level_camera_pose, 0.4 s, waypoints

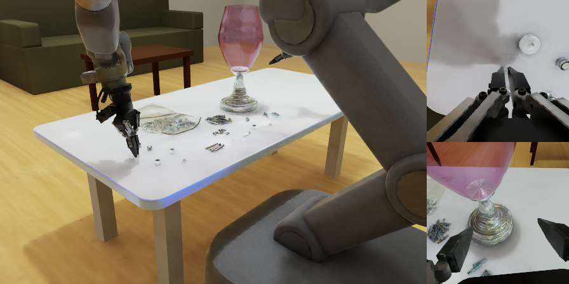R 230 263 1374, -71 57 42, 50 -2 87, 88. L -214 426 904, 18 98 -7, 29 1 96, 7. Camera 452, 0 40 92, 100 0 0
R557566593429557542550498587088 L447606476518598493529501596007

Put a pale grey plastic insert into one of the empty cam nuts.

L459603479478595520568500574000
